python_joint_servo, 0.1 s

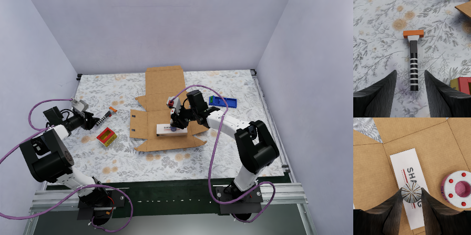R joints 29 98 61 -6 -38 -27, 328 -19 103, 22 81 -55, 96 -27 -3, 26. L joints 31 96 49 3 58 46, 386 385 85, 76 -53 -37, -60 -80 -8, 42. Camera -144 -28 913, 53 -1 -85, -3 -100 -1
right.servo_j([0.503, 1.711, 1.057, -0.106, -0.656, -0.479])
right.gripper.move(0.026)
left.servo_j([0.540, 1.678, 0.847, 0.045, 1.010, 0.794])
left.gripper.move(0.042)

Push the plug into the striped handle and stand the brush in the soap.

right.servo_j([0.432, 1.771, 1.226, -0.161, -0.662, -0.466])
right.gripper.move(0.000)
